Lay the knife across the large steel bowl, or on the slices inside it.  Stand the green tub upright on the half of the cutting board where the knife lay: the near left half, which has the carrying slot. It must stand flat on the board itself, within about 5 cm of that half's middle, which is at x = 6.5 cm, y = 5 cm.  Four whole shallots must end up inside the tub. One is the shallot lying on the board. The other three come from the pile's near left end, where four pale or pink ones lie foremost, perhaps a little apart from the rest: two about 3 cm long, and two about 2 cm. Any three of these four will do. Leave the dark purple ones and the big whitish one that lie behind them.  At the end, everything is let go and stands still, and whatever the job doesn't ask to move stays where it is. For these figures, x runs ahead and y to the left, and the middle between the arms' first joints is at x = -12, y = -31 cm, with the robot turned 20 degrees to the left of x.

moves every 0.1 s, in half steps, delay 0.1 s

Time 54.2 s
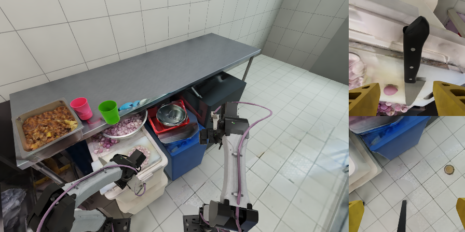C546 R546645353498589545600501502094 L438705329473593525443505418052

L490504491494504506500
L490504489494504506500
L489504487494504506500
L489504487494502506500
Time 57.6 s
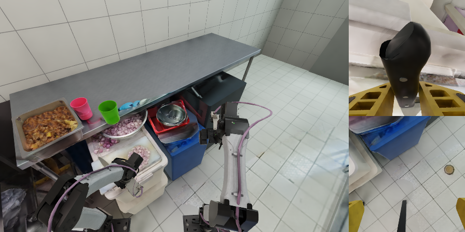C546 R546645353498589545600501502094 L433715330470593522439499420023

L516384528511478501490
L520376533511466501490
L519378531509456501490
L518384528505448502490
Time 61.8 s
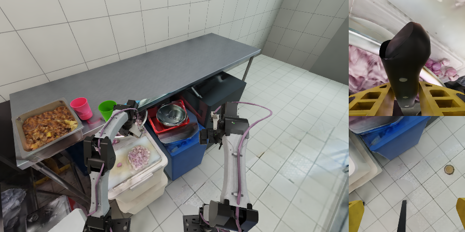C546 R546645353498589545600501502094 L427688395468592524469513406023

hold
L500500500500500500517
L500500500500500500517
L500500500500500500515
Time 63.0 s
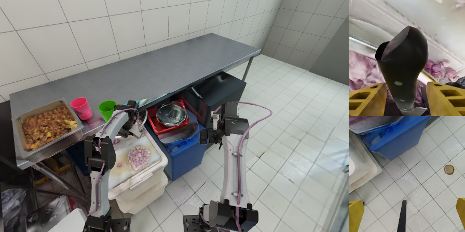C546 R546645353498589545600501502094 L427689395468592522469512406039

L529416473507494496500
L528410469511484488500
L523414467514476480500
L510424467516468473500
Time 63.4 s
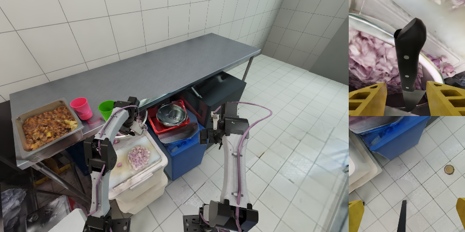C546 R546645353498589545600501502094 L430680394469592525472517405039

L507432472519464468500
L503436478520462466500
L501436483521460463500
L502436487523460463500
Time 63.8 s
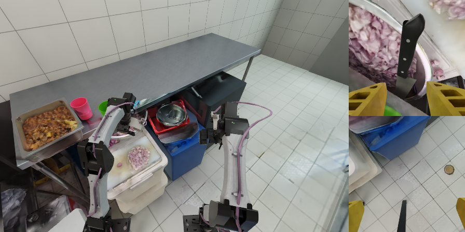C546 R546645353498589545600501502094 L431672391477593528490526404039

L506434487525460462500
L506434487525460462500
L507434489527460461500
L506436492527460461500
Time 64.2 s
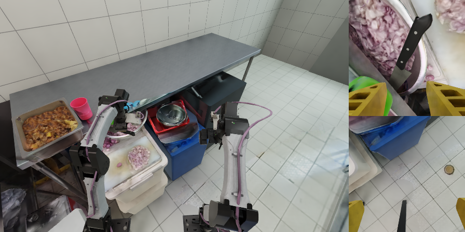C546 R546645353498589545600501502094 L430664390486593533513535407039

L506440494525460462500
L507444496524460460500
L508446497524460460500
L508444497524460460500
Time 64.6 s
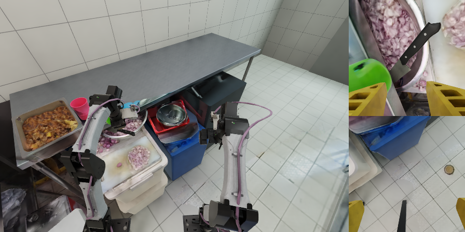C546 R546645353498589545600501502094 L430656389493591541536541416039

L508440497527460461500
L506440498527460461500
L506440498529460461500
L504438501529460461500
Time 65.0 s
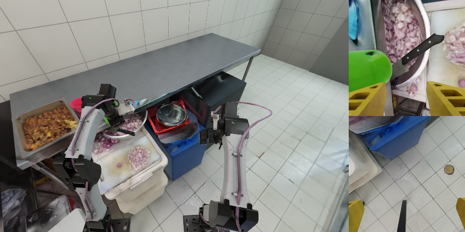C546 R546645353498589545600501502094 L430649388499587549558541429039

L503438503529460461500
L500440513529460461500
L496448518529460461500
L488460534529460461500
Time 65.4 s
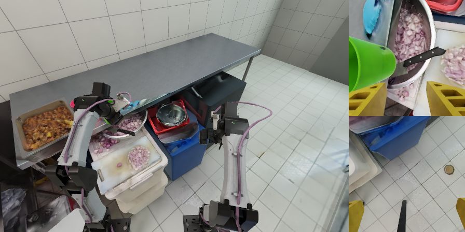C546 R546645353498589545600501502094 L429641388502581558576537447039

L483468544529460461500
L482470553531462462500
L482468553531466466500
L488466544528472471500
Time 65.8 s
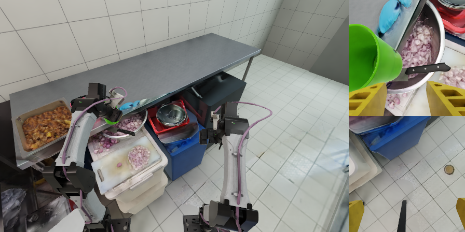C546 R546645353498589545600501502094 L425640393501576565590527466039

L491462541528476476500
L493468536525480479500
L492474532521482480500
L491476529519484483500
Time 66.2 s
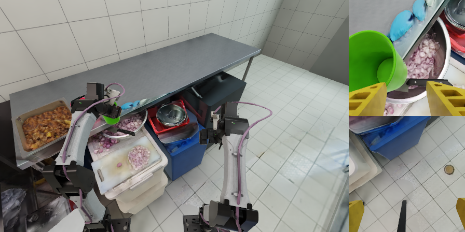C546 R546645353498589545600501502094 L423638398501571571596520479039

L492478526518486485500
L494482525518488485500
L494480525516488486500
L494478521515490489500
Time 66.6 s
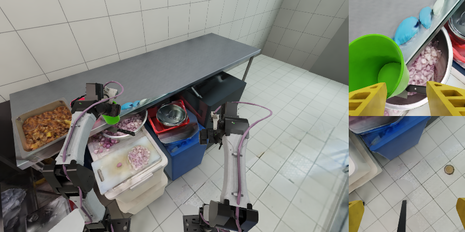C546 R546645353498589545600501502094 L421638400500568573598515486039

L498476518514494493500
L499480515513496495500
L501482515511498496500
L500482513511498496500
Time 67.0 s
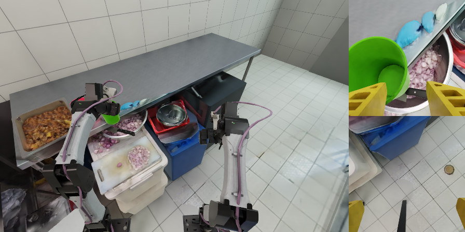C546 R546645353498589545600501502094 L420637401499566575599513490039

L499484511509498497500
L501488508508500497500
L501490504
L501494502
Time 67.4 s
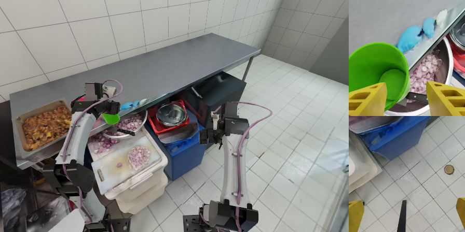C546 R546645353498589545600501502094 L420636403499564577599512491039

L502496499
hold
hold
L499498496
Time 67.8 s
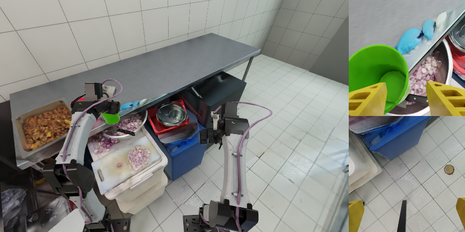C546 R546645353498589545600501502094 L420635403500563577599511491039

L499498498
L499496498
L501496497
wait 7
L499504504
L498508511
L499520528
L497532541
L496534544
L498544549
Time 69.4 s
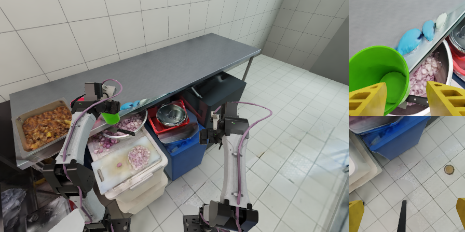C546 R546645353498589545600501502094 L420636404500563578599512491039

L497544547
L496540544
L497536541
L498532537
